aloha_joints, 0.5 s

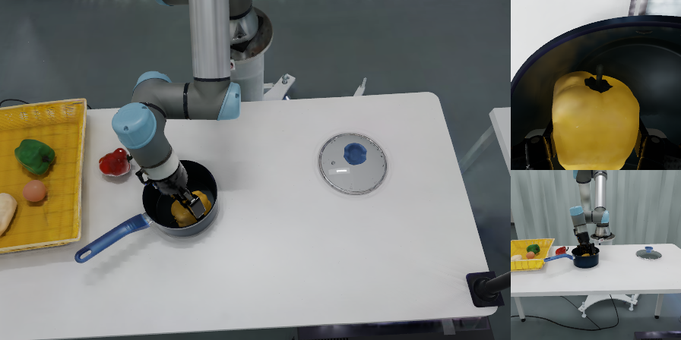R joints 116 -117 -110 -30 103 45, 581 205 36, 9 30 -95, -27 -91 -31, 65. Camera 829 523 992, -39 -22 -90, -46 89 -2
[2.031, -2.034, -1.925, -0.529, 1.791, 0.783, 0.74]

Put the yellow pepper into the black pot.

[2.032, -2.038, -1.923, -0.529, 1.791, 0.785, 0.91]
